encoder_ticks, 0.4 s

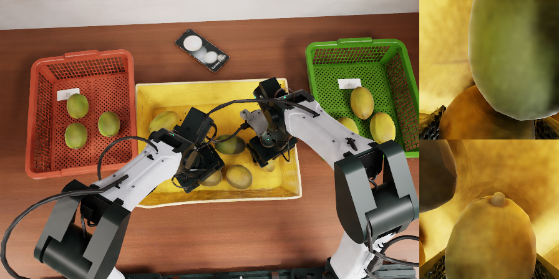R joints 19 110 72 -55 -8 -12, 306 -117 41, -9 13 -99, 52 -84 -16, 55. L joints -32 102 60 -38 15 -64, 263 32 46, -1 -32 -95, 51 -82 27, 63. Camera 41 24 898, 35 0 -94, -4 -100 -1
2262,3305,2870,1427,1955,1908,55,1688,3213,2733,1615,2221,1325,63

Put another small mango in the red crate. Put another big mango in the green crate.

2269,3312,2951,1354,1954,1921,51,1694,3218,2809,1537,2229,1334,58
